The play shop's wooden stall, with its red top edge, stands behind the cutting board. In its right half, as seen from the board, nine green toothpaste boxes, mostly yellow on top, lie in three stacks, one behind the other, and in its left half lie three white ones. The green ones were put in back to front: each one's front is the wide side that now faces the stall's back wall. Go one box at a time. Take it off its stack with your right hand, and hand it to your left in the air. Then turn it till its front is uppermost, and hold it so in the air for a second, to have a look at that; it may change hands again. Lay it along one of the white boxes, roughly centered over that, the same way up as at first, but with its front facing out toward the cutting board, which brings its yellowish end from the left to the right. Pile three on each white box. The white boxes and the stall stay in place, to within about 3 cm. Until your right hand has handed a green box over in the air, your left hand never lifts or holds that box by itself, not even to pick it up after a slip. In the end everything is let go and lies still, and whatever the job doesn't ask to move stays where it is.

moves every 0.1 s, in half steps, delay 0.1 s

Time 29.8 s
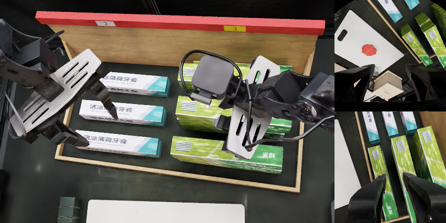C569 R487657297444581518535504594025 L442638288519596482426502432053

hold
R506506504500496500529
R512516507500492500529
R529532517500488498518
R543550522500484496500
R551558524498484498500
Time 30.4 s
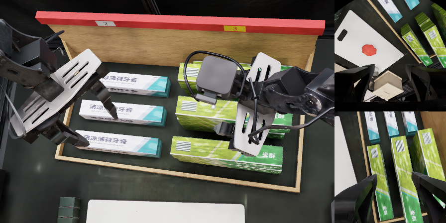C569 R489658299442580516527501596052 L442638288519596482426502432053

R551560522498484502500
R543550516498488504500
R535540510498492504500
R520526503
R512518497
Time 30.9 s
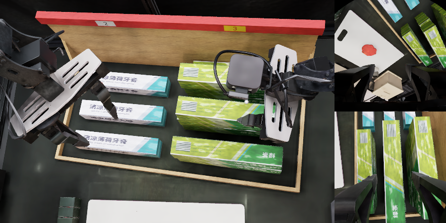C569 R497666304439578512516498599052 L442638288519596482426502432053

R508514494494500498500
R508512494
R506510496
R504506498
hold
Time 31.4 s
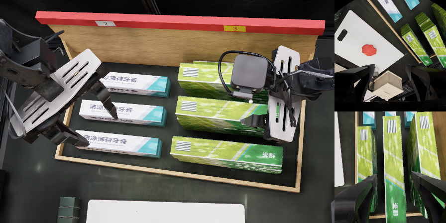C569 R498668304439578510516499599052 L442638288519596482426502432053

hold
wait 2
R502508500
R504514502
R508528502
R510538504498504500500
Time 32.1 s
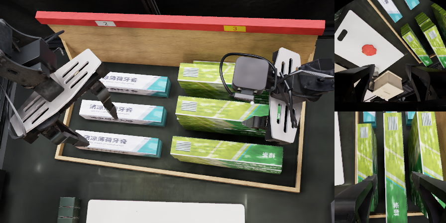C569 R499670303439579509515500599052 L442638288519596482426502432053

R508544504
R506548502
R504546502
R502542502
R500530500
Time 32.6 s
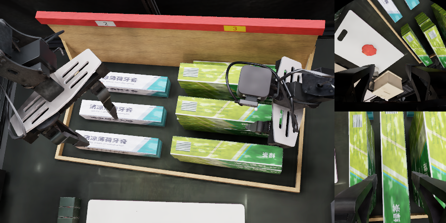C569 R500680304439579509516501599052 L442638288519596482426502432053

R500520500
R500510500
R500504500
hold
hold
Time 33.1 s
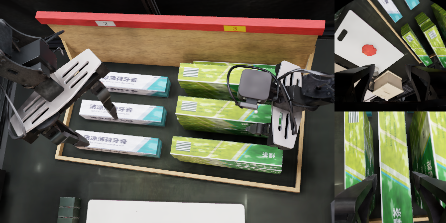C569 R500683304439579510517501599052 L442638288519596482426502432053

hold
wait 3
R498500500500498500472
R500500500500500500472
R498500500500500500483
R500498500500500500490
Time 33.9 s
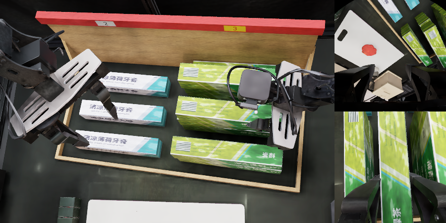C569 R500683304439579510517501599034 L442638288519596482426502432053

R500498502500500500491
R500498500500500500492
R500500500500500500492
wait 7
R500484500
R500468500
R490432498502502500490 L500502500
R478402497502506502490 L500504500
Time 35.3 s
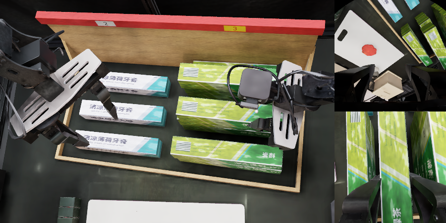C569 R501681303440580509518502598033 L442638288519596482426502432053

R453380484506512502490 L498506498
R437372473506518502490 L498506498
R414382462508522502490 L498506498500502502500
R400398457510528502490 L498506500
R386428451512532503490 L498508500
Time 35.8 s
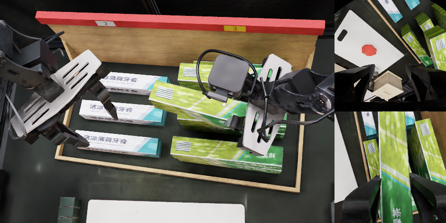C569 R489659298443581518535504594033 L442638288519596482427501432053

R377454450512534503490 L498508500
R373470448512534503490 L498508500
R375474450512534503490 L498506500
R386476455512530503490 L498504500
R396476459512528503490
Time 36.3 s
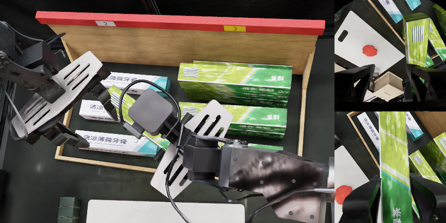C569 R465653285453581536563502578033 L442639288518597481426501432053

R416476468510524504490
R433476473508518506490
R457478486506510506490
R474478495506504506490
R486478501504502506490
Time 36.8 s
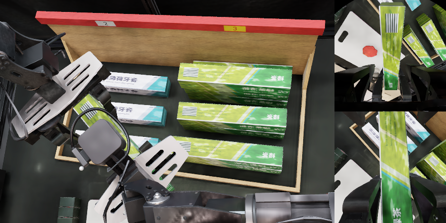C569 R451653278460580545574499567033 L441640288518597482426501433053

R490478500504500506490
R490478498504498506490
R490478498504498506490
R492478498504496506490
R494482498
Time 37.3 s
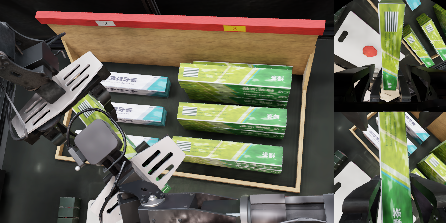C569 R450652278460579546575499566033 L441640288518597482426501433053

R496488500
R498488500
R500492500
R500494500
R500496500
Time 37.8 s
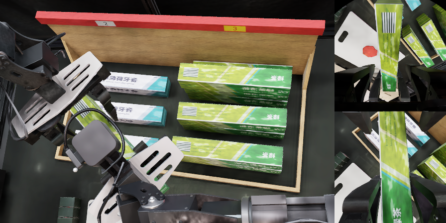C569 R449651278459578547574499567033 L441640288518597482426501433053

hold
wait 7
L498508500502500504500
L494514504506500508500
L490530506513500513500
L487542511517498519500
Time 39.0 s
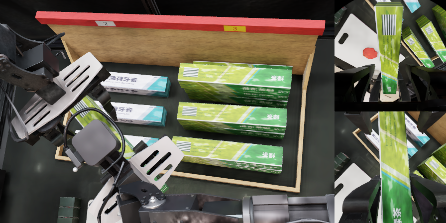C569 R449651278458578547574500567033 L441641289516597484426501433053

L487550513521498521500
L487556517521498523500
L491550514517498519500
L495544512513498515500
L498532508507498512500
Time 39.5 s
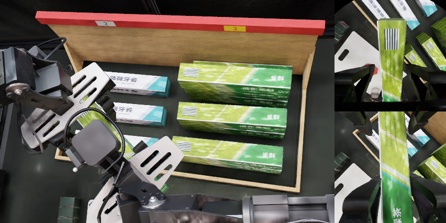C569 R449651278458578547574500567033 L437648291504600498426502433053

L502524506502498508500
L502518504
L504516504
L504516504
L502510502
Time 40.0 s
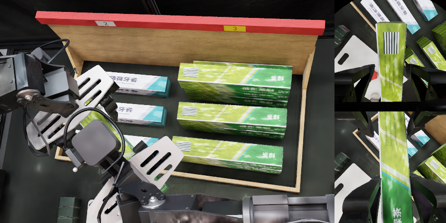C569 R449651278458578547574500567033 L437650291500600500426500433053

L502504502500500500471
L502500500500500500471
L502500500500500500483
L502502500500500500490
L502500502500500500491
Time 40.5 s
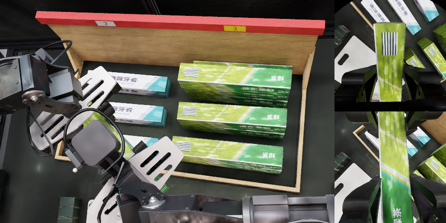C569 R449651278458578547574500567033 L437651291500600500426500433033

L502500500500500500491
hold
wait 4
R500500502500500500521
R500498502500500500521
R500500500500502500515
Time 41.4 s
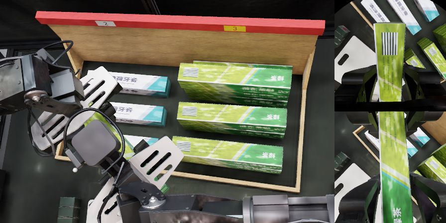C569 R449650278458578547574500567045 L437652291499600500426499433033

L500496500
hold
L500496500
L500496500
R502492498
R504480494 L500496500
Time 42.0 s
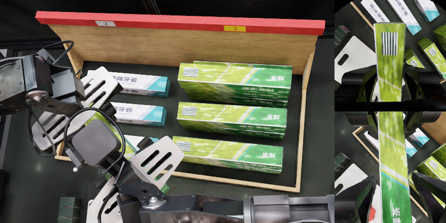C569 R449650278458578547575499567052 L437652291499600500426499433033

R513460489 L500496500
R524444491
R534450502500492502500 L500498500500506500490
R541464514500488502500 L498496500500510498490
R552492534502484504500 L500496500502524498490
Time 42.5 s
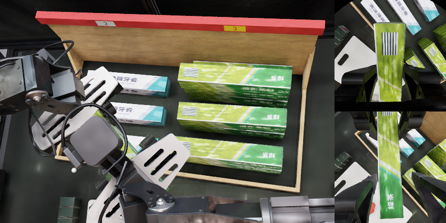C569 R453641277457577546573500569052 L438652291499600500425499434033

R558514549502482504500 L500494502502534496490
R567528559502478506500 L502490500507546488490
R571534563502476508500 L504486500511554477490
R575540564502472508500 L506480500516562459490
R577540566502470510500 L508476500517566447490
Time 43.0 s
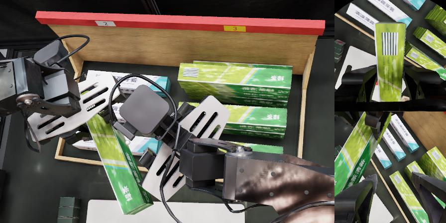C569 R467642287445574539559501581052 L439651292509599504408510461033

R577540564500470510500 L510474500513564431490
R573538565499472512500 L512474501506562424490
R567538557497474512500 L512476507498552414490
R561534553495476514500 L510476508490546410490
R550530542493478512500 L510480506482532417490
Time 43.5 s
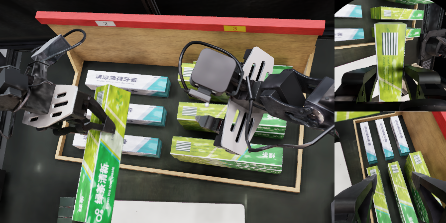C569 R483648302431568526533497594052 L442645290560579492422561513033

R529522523490490508500 L506484508483512441490
R523522517490490508500 L508484504477508445490
R512522507492490504500 L506486502482506459490
R515522513492492504500 L504488506478502451490
R512518509492490504500 L504492508475498441490
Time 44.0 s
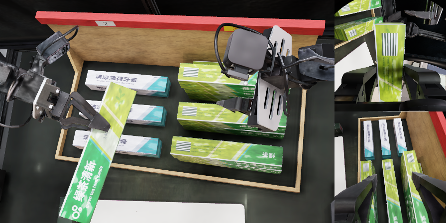C569 R489650307425563518521497598052 L444641290586544473459590516033

R506516506492492504500 L504496508473496443490
R504514506492496504500 L502504510472494451490
R500510502494498502500 L502506510476496465490
R500510502 L500510510483496475490
R500510504 L501512512489496488490
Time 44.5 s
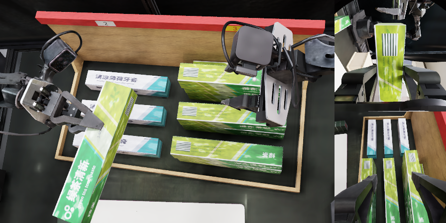C569 R490651308423562512515499599053 L445638289595506469496600504033

R500508502 L498514510492496496490
R500508502 L498514510494496500490
R500506500 L498514510
L498516508
R502504500 L498516508
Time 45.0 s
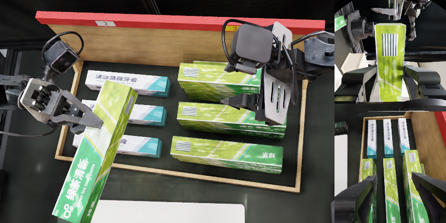C569 R490652308423562512515501599053 L445638290595501469499600501033

R502504500 L498512506
L500506504
hold
hold
hold
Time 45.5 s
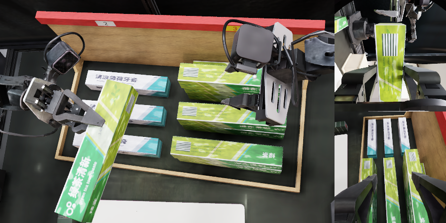C569 R490652308423562512515501599053 L445640291595501470499600500033

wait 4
L500502500502500506490
L500502500505500514490
L500500498512500531490
L500490500518500543490
L500488502529508557490
R500502500 L500498500535516562490
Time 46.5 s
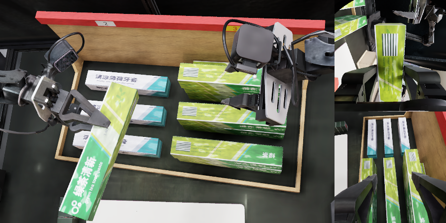C569 R491652308423562512515501599053 L444645291592526470474597502033

L500494502530514545490
R506510506504500492500 L499510516539524554490
R511518512505500484500 L497532530544538572490
R517528517507502476500 L495550552558554585490
R519530523511502469500 L489558569566566587490
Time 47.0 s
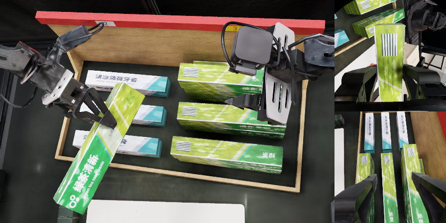C569 R493655310427567513516499599053 L443650294560573467435569533033

R521532529514502465500 L490564585574572575490
R524536531514502461500 L491564595577578564490
R526536531514502459500 L495564598574582544490
R526536533516502459500 L497560600570582531490
R521530529516502465500 L501556596559578513490
